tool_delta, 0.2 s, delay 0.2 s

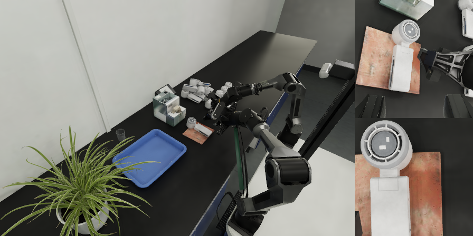R 186 724 893, -47 84 28, 56 4 83, 69. L 198 605 717, -35 61 71, 49 -52 69, 40. Camera 842, 0 64 77, 100 0 0

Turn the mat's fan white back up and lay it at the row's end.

R493476503501502499501 L485491499499498495499
